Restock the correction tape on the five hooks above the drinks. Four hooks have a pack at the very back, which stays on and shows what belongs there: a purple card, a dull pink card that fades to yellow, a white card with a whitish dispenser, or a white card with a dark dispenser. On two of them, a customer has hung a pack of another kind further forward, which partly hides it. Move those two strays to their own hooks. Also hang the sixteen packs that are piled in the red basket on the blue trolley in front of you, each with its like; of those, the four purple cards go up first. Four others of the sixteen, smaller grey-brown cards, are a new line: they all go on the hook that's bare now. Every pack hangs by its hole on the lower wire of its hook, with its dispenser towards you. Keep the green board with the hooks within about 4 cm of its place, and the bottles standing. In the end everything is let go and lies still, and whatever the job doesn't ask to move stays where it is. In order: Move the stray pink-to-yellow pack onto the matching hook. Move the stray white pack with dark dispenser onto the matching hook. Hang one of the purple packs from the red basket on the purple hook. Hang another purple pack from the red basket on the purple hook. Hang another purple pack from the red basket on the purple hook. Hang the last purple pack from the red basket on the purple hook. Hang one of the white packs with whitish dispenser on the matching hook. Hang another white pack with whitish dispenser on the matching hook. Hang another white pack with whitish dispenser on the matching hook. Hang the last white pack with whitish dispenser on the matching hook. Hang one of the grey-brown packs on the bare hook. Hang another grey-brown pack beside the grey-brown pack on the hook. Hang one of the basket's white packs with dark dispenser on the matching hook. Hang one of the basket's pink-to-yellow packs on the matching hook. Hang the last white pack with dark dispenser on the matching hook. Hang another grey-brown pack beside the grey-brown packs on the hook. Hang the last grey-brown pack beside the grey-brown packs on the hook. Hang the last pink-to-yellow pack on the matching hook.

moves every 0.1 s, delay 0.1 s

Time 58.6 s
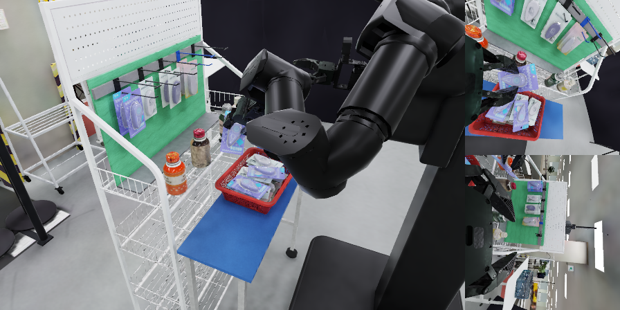C533 R545586534404493528528492596090e678577476 L499618471474571565595531504033e530571353

L492499496515457463490
L481488486513471484490
L470477477511485506490
L470472474508490515490e515480446
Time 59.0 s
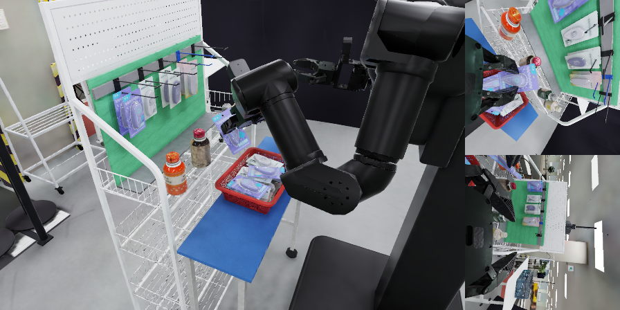C533 R545586534404493528528492596090e678577476 L493614468466567566586493551033e549594367

L478475477506491514490e518481455
L476476477505491515490
L476476479506491515490
L476480483506490513490
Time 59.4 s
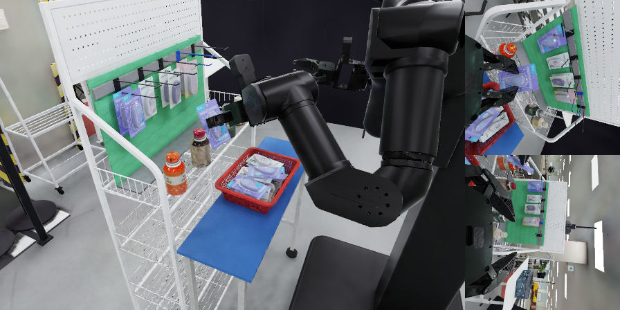C533 R545586534404493528528492596090e678577476 L483604459446553565579505561033e556587351

L474484485506489512490
L483491492504493508490
L481496494503493507490
L471492493504490510490
